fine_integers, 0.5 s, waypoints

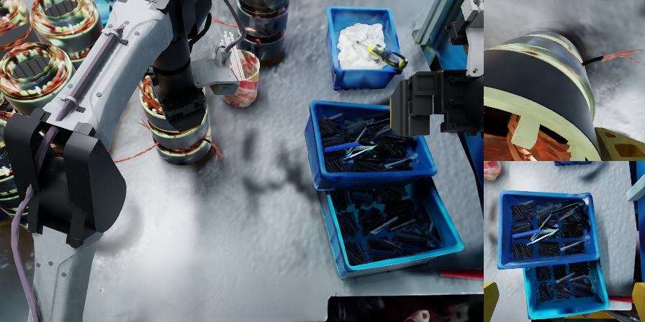R 272 -278 318, 50 -1 -87, -3 -100 -1, 94. L 418 62 135, 0 -1 -100, -92 -39 1, 31. Camera -15 -21 715, 50 -2 -86, -4 -100 0
27227,-27807,31781,-30322,465,-8156,9400,41769,6173,13507,26151,-17271,18,3066

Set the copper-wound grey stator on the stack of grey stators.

27232,-27806,31798,-30319,464,-8168,9400,41663,6363,13268,26217,-17284,-162,0
